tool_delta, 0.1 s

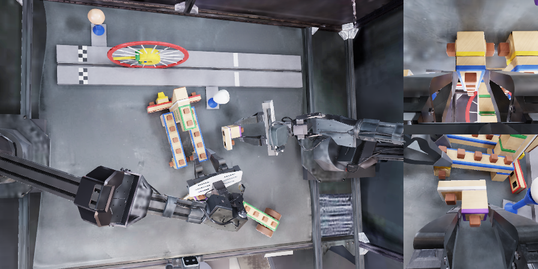R 330 798 72, -83 56 -5, -23 -24 94, 31. L 228 821 3, -20 71 68, -96 -1 -27, 31. Camera 870, 27 96 7, 96 -27 0

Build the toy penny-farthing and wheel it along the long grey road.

R489480537519510518469 L500500500500500500469
